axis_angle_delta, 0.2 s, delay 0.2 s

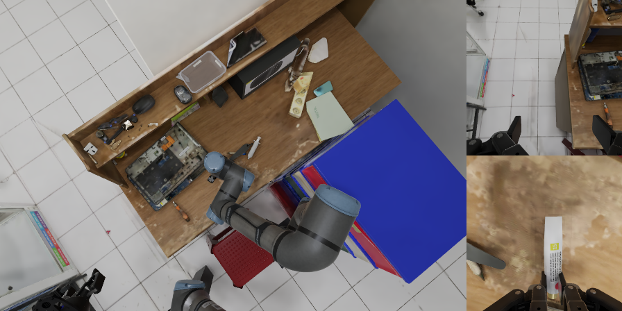R 443 -219 36, 0 0 -100, -38 92 0, 17. L 374 319 420, 48 -3 -88, -1 -100 3, 87. Camera 291 -187 1345, 13 -10 -99, -60 -80 0

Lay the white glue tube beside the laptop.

right position: 0.9 4.6 -0.7; rotation: 0.00 0.00 -1.00 17.2; gripper: 0.0
